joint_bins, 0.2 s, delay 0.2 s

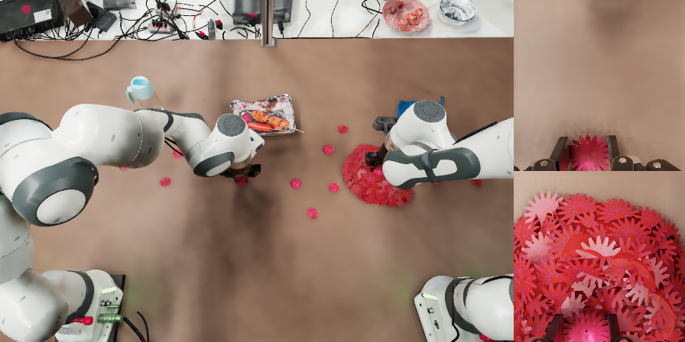R joints 11 10 9 -149 -3 159 25, 407 -366 52, -1 1 -100, -6 -100 -1, 37. L joints -33 33 -16 -118 13 149 -58, 381 90 13, -4 -1 -100, 2 -100 1, 34. Camera -2 4 1070, 36 3 -93, 2 -100 -2

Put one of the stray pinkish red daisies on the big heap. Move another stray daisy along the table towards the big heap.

127 128 129 128 127 128 128 0 128 128 128 128 128 128 128 0
